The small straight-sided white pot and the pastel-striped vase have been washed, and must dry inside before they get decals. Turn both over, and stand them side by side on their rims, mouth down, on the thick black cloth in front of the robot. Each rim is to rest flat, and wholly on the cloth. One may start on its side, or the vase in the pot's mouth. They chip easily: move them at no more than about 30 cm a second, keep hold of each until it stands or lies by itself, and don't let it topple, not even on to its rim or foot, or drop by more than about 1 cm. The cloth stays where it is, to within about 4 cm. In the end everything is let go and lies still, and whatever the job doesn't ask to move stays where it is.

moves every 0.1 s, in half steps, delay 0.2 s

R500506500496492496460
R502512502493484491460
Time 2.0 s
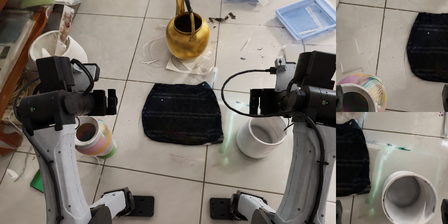C566 R558643315503588547600498497098 L438639322508584553600496492098

R502520504487474483479
R502526504483464479500
R502526504482458475500
R504524504482454475500
R504522506482452473500
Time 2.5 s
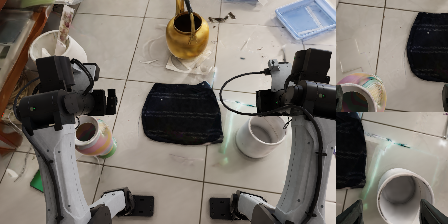C566 R558647315503591540599492511057 L438639322508584553600496492098

R504520506484452473500
R504518506484452473500
R506516506484452473500
R508518507484452473500
R508518507484450473500
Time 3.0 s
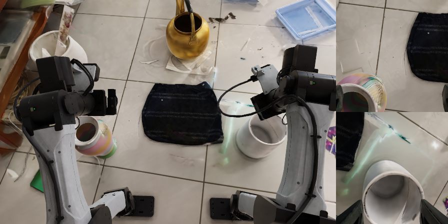C566 R560653316507595529590481540057 L438639322508584553600496492098

R508518507482450475500
R508520507480450475500
R508522507478452474500
R508518507480452475500
R510518507480452475500
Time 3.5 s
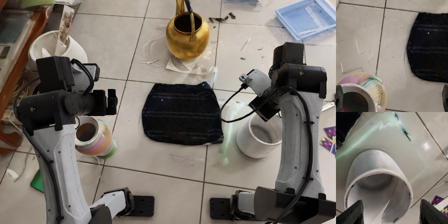C566 R562657318513597521571476566057 L438639322508584553600496492098

R510518505480452475500
R510518505478450474500
R510522505476450474500
R510524507475452476500
R510526505475452476500
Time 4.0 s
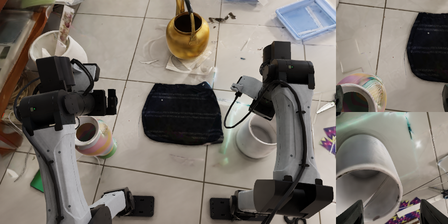C566 R564660319522596514546477586057 L438639322508584553600496492098

R506518504481464483500
R506516506483466483500
R507516509483466483500
R505516508483468483500
R507518509481468483500
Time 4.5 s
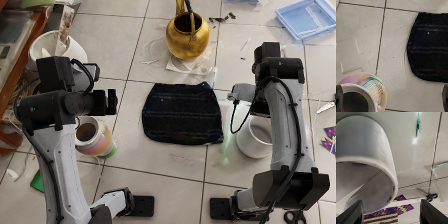C566 R566663320531595508521485596057 L438639322508584553600496492098

R507520511481464481500
R505518508483468483500
R504512504487478487500
R502508504493486491500
R502506504496492496500
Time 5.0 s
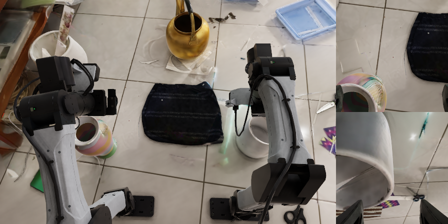C566 R567665322537593506505492600057 L438639322508584553600496492098

R500506504496494496500
R498506504498496498500
R498506502
R500504502
hold
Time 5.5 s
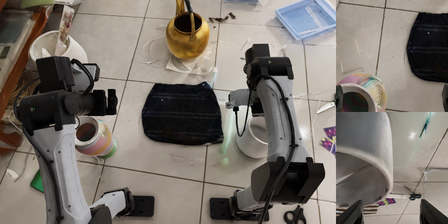C566 R567666322538592505502493600057 L438639322508584553600496492098

hold
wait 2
R510524501500500498500
R518542501
R522548493
R519526489
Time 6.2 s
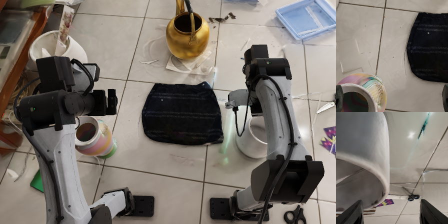C566 R567671324539592506501493600057 L438639322508584553600496492098

R521518489
R520514493
R520514493
R521510491
R519508491502502498500
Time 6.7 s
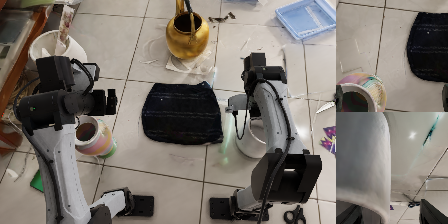C566 R569677324539592505500495600056 L438639322508584553600496492098

R516506493
R516504493
R516504493
R516502493
R514496493502504498460
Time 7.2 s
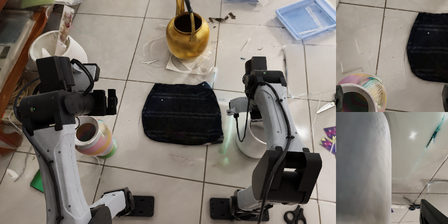C566 R571681324539592505499495600056 L438639322508584553600496492098

R512490493504504498460
R510490497504504500464
R508490497504504500482
R507490492504504500488
R506490494502502500488
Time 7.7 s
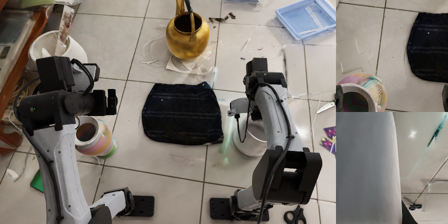C566 R572682324540592505500495600012 L438639322508584553600496492098

R506492494502502500488
R506492496
R504492496
R504492498
R502492500
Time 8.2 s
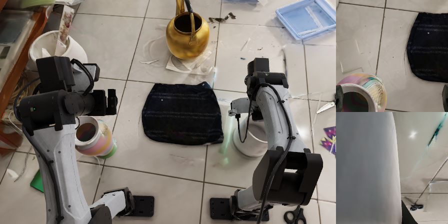C566 R572682323539592505501494600012 L438639322508584553600496492098

R500492500
R500492500
R500492500
R500492500
R508484501502498494490
R512474499503496490490
R516456499503494488490
R518438497501494486490
R516422501501496486490
R517408513507498486490
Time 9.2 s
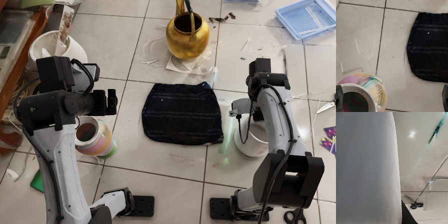C566 R573679320540592503499497600012 L438639322508584553600496492098

R504414526521500491490
R492430530528502496490
R474436526538504502490
R460432531548508509490
R445428537553508514490
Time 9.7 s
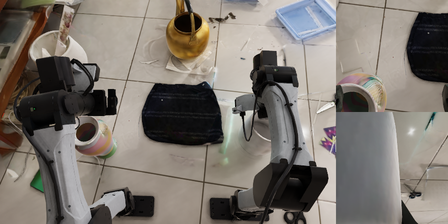C566 R573669321541591508501490600012 L438639322508584553600496492098

R439432538557510518490
R438440536555510520490
R438446532555512520490
R438454526553512521490
R438458526553512523490
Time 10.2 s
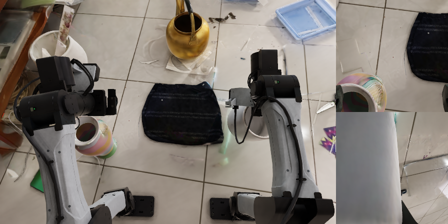C566 R563658325535587536506460591012 L438639322508584553600496492098

R438456526556514526490
R438452526558514528490
R438452524558514528490
R442452524558516528490
R444454522558518530490
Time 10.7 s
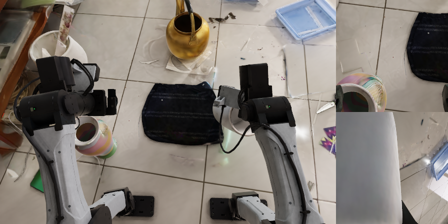C566 R553654326528576559514436576012 L438639322508584553600496492098

R449454521560520530490
R451454519562520532490
R453454517562522534490
R455456515564524536490
R455456513564524538490
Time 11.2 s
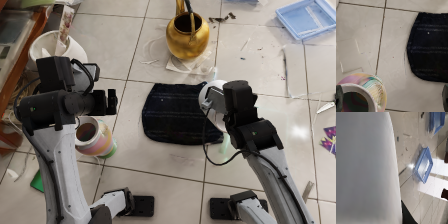C566 R542655327523560577525420555012 L438639322508584553600496492098

R457460511565524540490
R459462507565526540490
R460470505565526542490
R460478503565526544490
R458490501563526546490
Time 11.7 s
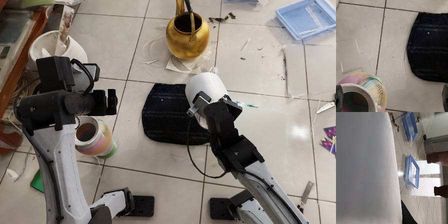C566 R531661329522534592539411524012 L438639322508584553600496492098

R456502501561526548490
R472496502544522539490
R474512500536518534490
R468518502540516537490
R460524503540514537490
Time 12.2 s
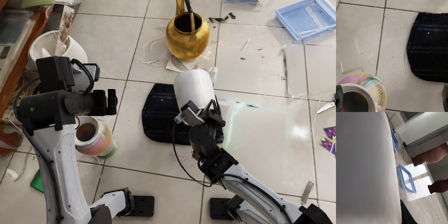C566 R523667329525513596550413499012 L438639322508584553600496492098

R466532502526508530490
R478536503517504523490
R488536501513502521490
R486532503515502523490
R484530503509498517490
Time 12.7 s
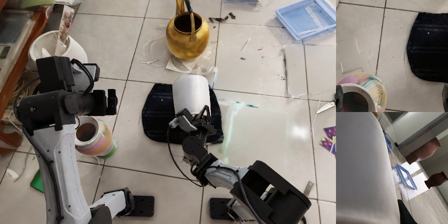C566 R520679329530503595554417486011 L438639322508584553600496492098

R482526503505494510490
R482522501503494508490
R480514503505494510490
R480518501502492506490
R480524501498492502490
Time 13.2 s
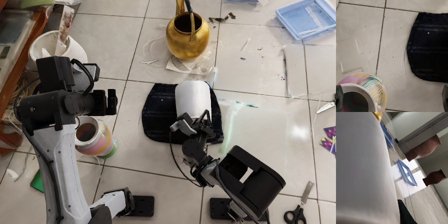C566 R520685329532503595552415486011 L438639322508585553600496492098

R482528499496490498490
R482532499494490496490
R482538497490490493490
R484542497489490491490
R484540497488490493490
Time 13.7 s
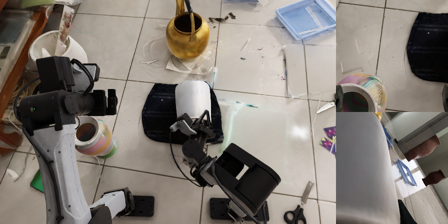C566 R520686329532503595550415486011 L438639322508585553600496492098

R484540497490490493490
R486536497492490495490
R486534497492490495490
R486532497492490495490
R486532497492490495490
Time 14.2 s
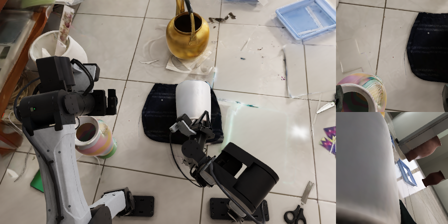C566 R520687328531504595549414487010 L438639322508585553600496492098

R488530497492492495490
R488526497492492495490
R488526497492492495490
R488526497492492495490
R488524497492492495490
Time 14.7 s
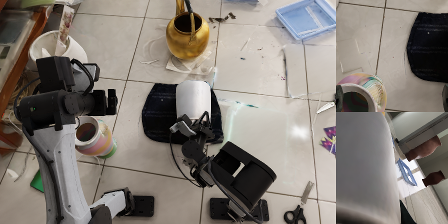C566 R520687328532504595550414487010 L438639322508585553600496492098

R488524499492492493490
R488524499492492493490
R488524499492492493540
R488522499492490493540
R490514499494492496533
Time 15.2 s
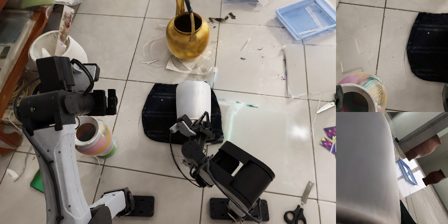C566 R520690328530506595548413490035 L438639322508585553600496492098

R492498499500496500508
R496494500
R500494500
R502494500
R502494500
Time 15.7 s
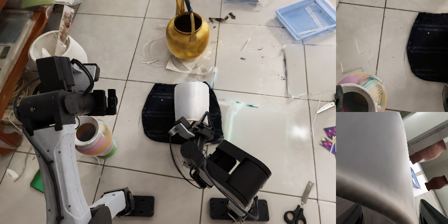C566 R518691328527507596547412493055 L438639322508585553600496492098

R503484490506506504500
R501474480510510507500
R497474456510510507500
R494478433508510507500
R493484419506510506500
R498486416505514508500
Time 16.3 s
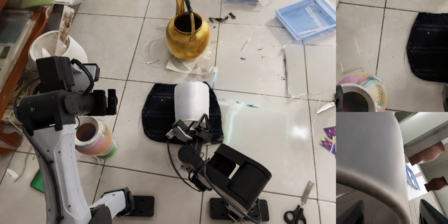C566 R514689321525506597547412493055 L438640322508585553600496492098

R506484434507516511500
R510484471502508526500 L515516509495502490500
R506490500494496536500 L531534518487506479500
R491484517486490553540 L543548523484508469500
R478486527480486559540 L552554525480510465500
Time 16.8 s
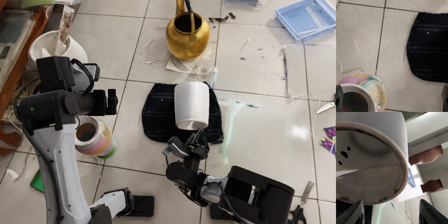C566 R513690310524511596542409500055 L439641323510585552599493493098

R474484528476488563522 L557546524484510465500
R470482528474488562500 L556542526486510465500
R472480524470490560500 L557540524486510465500
R474478522468492558500 L555540522486510465500
R477472521468492556500 L555538522486510465500
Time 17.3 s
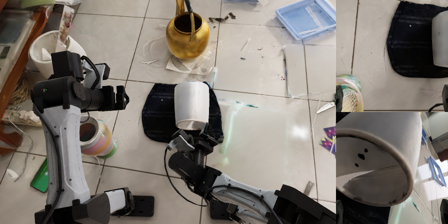C566 R513691313513536593561424521097 L447651327528587539596473491098

R477470519468494554500 L555536522486510467500
R479468517467494552500 L557536522486510467500
R481466515465494552500 L557536520486510467500
R485464515465494550500 L555536520486510465500
R485462515467492550500 L555534520486508465500
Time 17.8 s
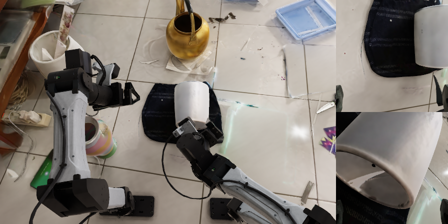C566 R513689315499561580577449539097 L455659331546584529589455491098

R487462515467492548500 L555534518486508465500
R487464513465490548500 L555534516486508467500
R489466517465490546500 L553532516486508467500
R491472519465488546500 L553532516484508467500
R493474522467486546500 L553534516484508465500
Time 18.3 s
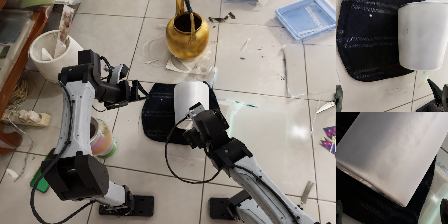C566 R515685317481578559587485548097 L463667335562576518578438494098

R494476524467486546500 L555534516486508465500
R498478526469486546500 L555532516486508465500
R502480530471486546500 L555530514486508465500
R506482534475486546500 L553530514486506467500
R507484539477486549500 L551530513486506467500
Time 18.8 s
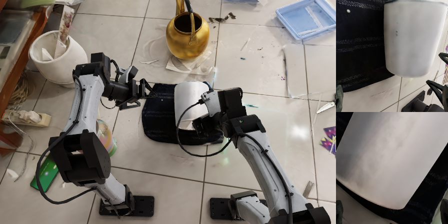C566 R519685321459584536585521548097 L471674339575566509566425498098

R509486541481488549500 L551528511486506467500
R511486543483488551500 L549528511486506467500
R513488545485490551500 L549528511488504467500
R513490549486492553500 L549528511488504467500
R513494551488494553500 L549526509488504467500
